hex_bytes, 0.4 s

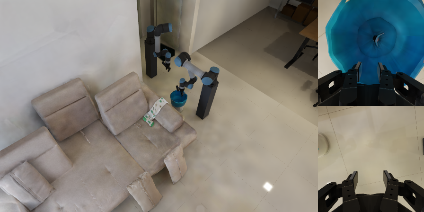R 143 2191 2424, 0 100 0, -51 0 86, 48. L 343 2320 2038, 5 100 -1, -13 2 99, 30. Camera 2677, 0 79 62, 100 -1 0

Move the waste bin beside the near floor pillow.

8008008008008008006EB8854448AD66F8AB63AA5A
